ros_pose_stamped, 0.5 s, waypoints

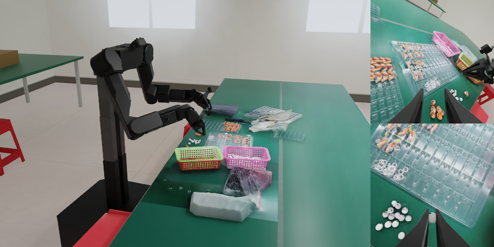R 455 32 85, 42 33 -85, 61 -80 0, 9. L 404 313 150, 74 -62 -25, -42 -72 55, 29. Camera 989 -1731 815, -32 88 -34, 94 34 0
right_pose: {position: {x: 0.4552, y: 0.0318, z: 0.0854}, orientation: {x: -0.910, y: -0.307, z: -0.263, w: 0.090}}
right_gripper: {position: 0.0090}
left_pose: {position: {x: 0.4038, y: 0.3131, z: 0.1499}, orientation: {x: 0.791, y: -0.037, z: 0.485, w: 0.371}}
left_gripper: {position: 0.0287}

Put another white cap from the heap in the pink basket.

right_pose: {position: {x: 0.6415, y: -0.0642, z: 0.1074}, orientation: {x: -0.948, y: -0.168, z: -0.266, w: 0.040}}
right_gripper: {position: 0.0057}
left_pose: {position: {x: 0.4039, y: 0.3129, z: 0.1502}, orientation: {x: 0.791, y: -0.036, z: 0.485, w: 0.371}}
left_gripper: {position: 0.0297}
